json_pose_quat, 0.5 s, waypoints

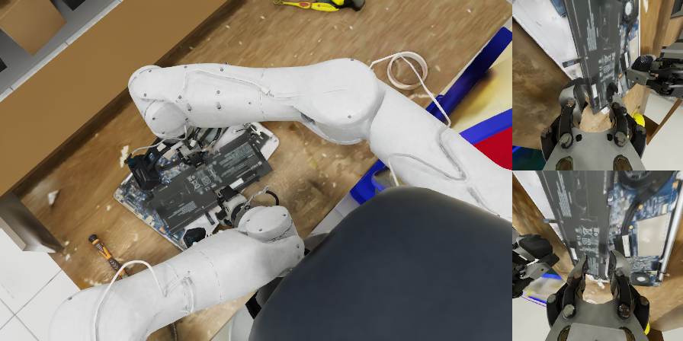R 457 -47 66, -25 7 -97, 95 -18 -26, 36. L 353 -28 67, 60 4 -80, 78 -26 57, 37. Camera 206 14 1002, 15 -15 -98, -70 -71 0
{"right": {"position": [0.457, -0.047, 0.066], "rotation": [0.106, -0.765, -0.631, 0.076], "gripper": 0.036}, "left": {"position": [0.353, -0.028, 0.067], "rotation": [0.177, 0.749, 0.584, 0.260], "gripper": 0.037}}

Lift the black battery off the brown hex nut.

{"right": {"position": [0.457, -0.047, 0.063], "rotation": [0.105, -0.765, -0.631, 0.077]}, "left": {"position": [0.354, -0.027, 0.065], "rotation": [0.178, 0.749, 0.582, 0.261], "gripper": 0.036}}
